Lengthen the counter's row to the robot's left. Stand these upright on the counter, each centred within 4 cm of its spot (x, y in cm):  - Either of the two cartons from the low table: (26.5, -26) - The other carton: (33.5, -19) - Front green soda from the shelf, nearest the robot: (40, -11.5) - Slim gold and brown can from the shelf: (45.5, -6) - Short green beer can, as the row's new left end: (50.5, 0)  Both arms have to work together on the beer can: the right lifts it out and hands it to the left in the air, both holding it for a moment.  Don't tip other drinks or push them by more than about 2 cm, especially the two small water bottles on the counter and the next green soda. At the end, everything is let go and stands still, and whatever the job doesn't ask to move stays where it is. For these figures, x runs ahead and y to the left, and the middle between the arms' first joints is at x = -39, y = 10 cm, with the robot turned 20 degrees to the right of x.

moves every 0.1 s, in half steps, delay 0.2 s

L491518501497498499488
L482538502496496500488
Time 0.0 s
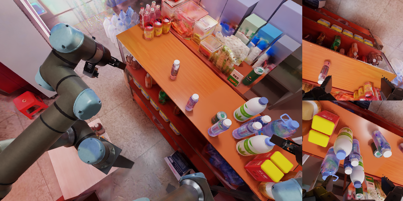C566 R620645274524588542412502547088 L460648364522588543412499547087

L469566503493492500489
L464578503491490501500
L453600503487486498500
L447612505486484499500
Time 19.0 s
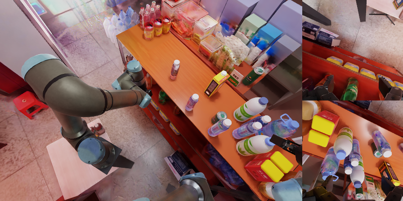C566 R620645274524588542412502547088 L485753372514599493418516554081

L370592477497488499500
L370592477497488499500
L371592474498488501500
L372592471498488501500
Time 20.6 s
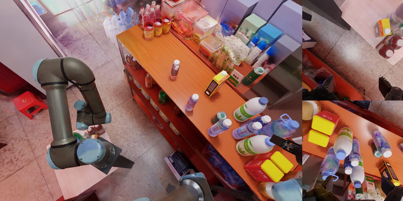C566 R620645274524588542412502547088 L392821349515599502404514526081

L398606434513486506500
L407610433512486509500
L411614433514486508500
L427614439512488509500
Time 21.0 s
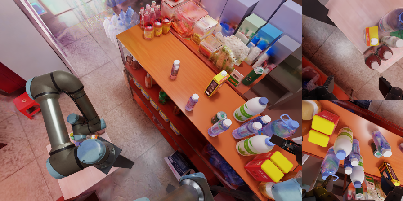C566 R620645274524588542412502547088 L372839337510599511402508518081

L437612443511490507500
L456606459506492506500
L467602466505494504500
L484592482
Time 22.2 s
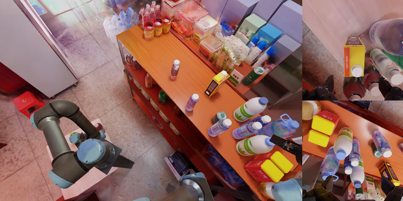C566 R620645274524588542412502547088 L355882323502598522400500509081

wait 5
L500526500
L499550498
L499578498
L499586498
L500588500
L500580500
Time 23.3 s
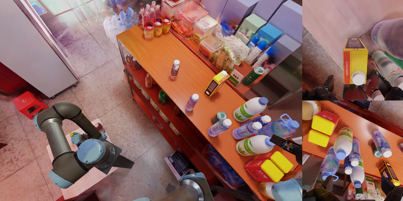C566 R620645274524588542412502547088 L355892323502598521400500509081

L500566500
L500556500
L500542500
L498536501
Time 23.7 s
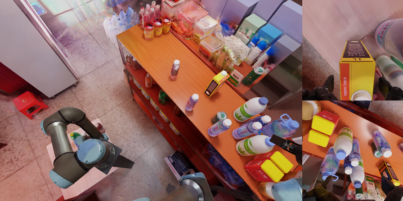C566 R620645274524588542412502547088 L355906323502598521400500509081

L498520501
L498510501
L500500500500500500460
L500500500500500500460
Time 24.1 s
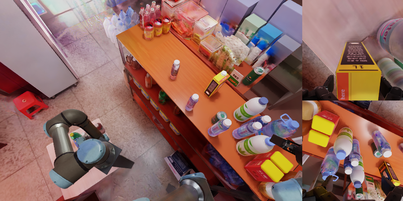C566 R620645274524588542412502547088 L355912323502598521400500509081

L500498500500500500460
L500496500500500500460
L500496500499500498460
L498498501497500499460
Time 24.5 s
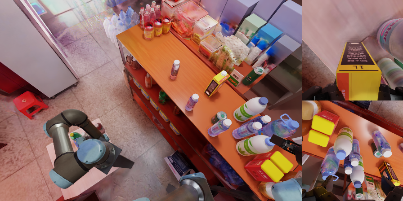C566 R620645274524588542412502547088 L355911323502598522400500509053

L497498502500500500460
L497498502501500502460
hold
hold
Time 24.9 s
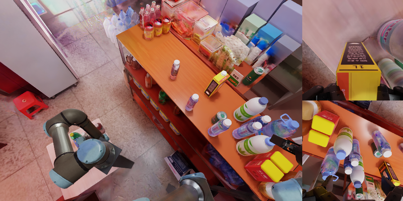C566 R620645274524588542412502547088 L356911323502598521400500509051

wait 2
L499482503
L499466503
L499438503
L496426505
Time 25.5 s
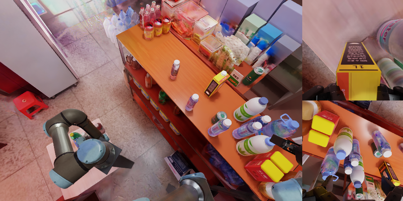C566 R620645274524588542412502547088 L356910323502598521400500509050

L499404503
L502392503
L515374502499504498490
L526364505499508498490
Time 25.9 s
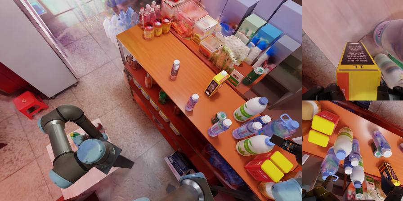C566 R620645274524588542412502547088 L356895323502598521400500509050

L536362520499512498490
L538362535500514500490
L536368555501514502490
L537370564501516502490
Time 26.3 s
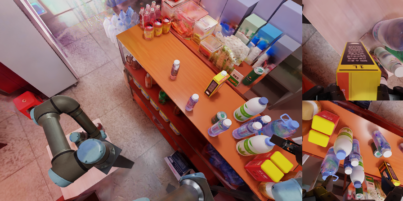C566 R620645274524588542412502547088 L361871324504598520401501514050

L536382574501516502490
L538390573500516500490
L536404570500514500490
L535410565502514499490
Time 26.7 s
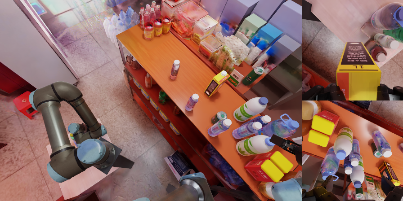C566 R620645274524588542412502547088 L368848336505598520403500524050

L533422557502512499490
L533430553500510500490
L520458532
L507482515
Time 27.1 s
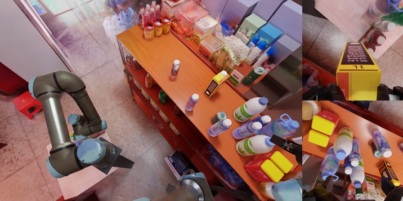C566 R620645274524588542412502547088 L375833347507598520405501532050

hold
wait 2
L513476513500504500490
L528452530500508500490
L547422549500512500490
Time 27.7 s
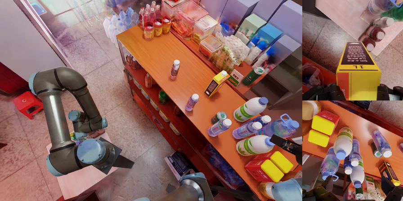C566 R620645274524588542412502547088 L377829350507598519406500534050

L554412554500512500490
L570396556503514501490
L581386556503514501490
L593380551501516502490
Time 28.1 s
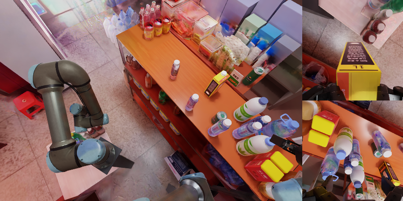C566 R620645274524588542412502547088 L385815358509598518409501540050

L597380546500516500490
L601382539500516500490
L604382535502514499490
L607384528500514500490
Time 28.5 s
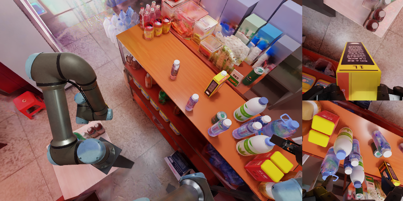C566 R620645274524588542412502547088 L402794367510598518413500549050

L607386525500514500490
L611386521500514500490
L614386517503514501490
L616386513503514501490
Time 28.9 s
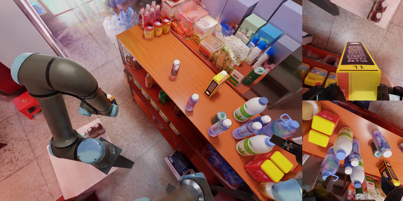C566 R620645274524588542412502547088 L421773371512598516418501557050

L616388513503514501490
L617386510502514499490
L617388507502514499490
L618388505502512499490
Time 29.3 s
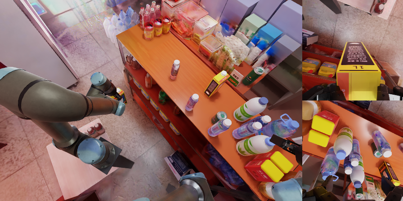C566 R620645274524588542412502547088 L442753373513598516423500564050

L618390505502512499490
L619390502500512500490
L620392501500514500490
L624394499500512500490
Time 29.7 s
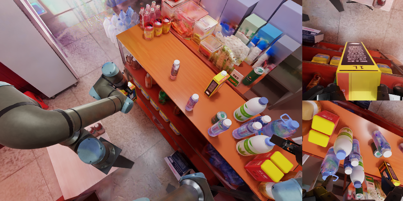C566 R620645274524588542412502547088 L464733374514598515429500570050

L625396500502512499490
L630402502502512499490
L634406504502512499490
L638416506500512500490
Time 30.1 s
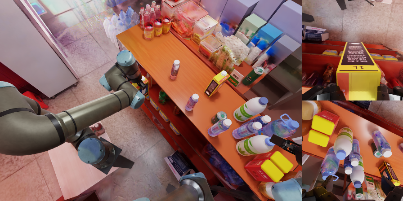C566 R620645274524588542412502547088 L486714373515598513435500576050

L640422510500512500490
L644434517500512500490
L646440520502510499490
L649450528500510500490
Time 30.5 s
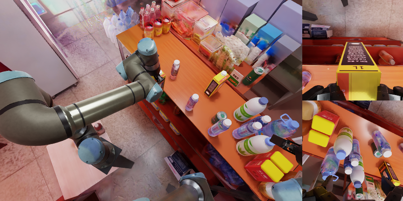C566 R620645274524588542412502547088 L512699375516598512441500581050

L650454534500510500490
L649462547500510500490
L646466551502508499490
L644476562502508499490
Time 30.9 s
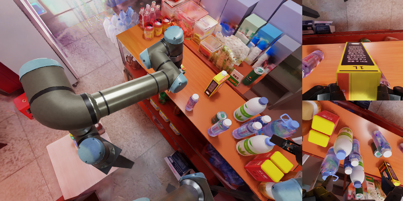C566 R620645274524588542412502547088 L539690380517598511446500584050

L643484567500508500490
L640498574500506500490
L638508572500506500490
L625530562502506499490
